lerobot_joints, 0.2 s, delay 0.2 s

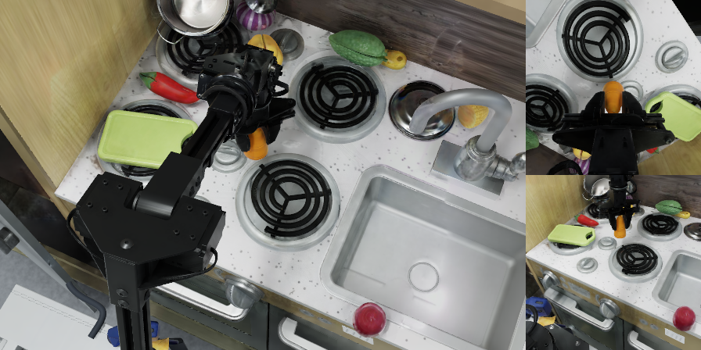R joints 8 20 9 2 61 -39, 349 58 80, -1 0 -100, -73 68 1, 22. Camera -5 -132 850, 37 19 -91, 45 -89 0
{"j1.pos": 7.9, "j2.pos": 19.8, "j3.pos": 8.9, "j4.pos": 2.1, "j5.pos": 61.4, "j6.pos": -38.8, "grip.pos": 43}

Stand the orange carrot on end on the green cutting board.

{"j1.pos": 18.5, "j2.pos": 17.6, "j3.pos": 10.8, "j4.pos": 2.3, "j5.pos": 60.5, "j6.pos": -31.1, "grip.pos": 0}
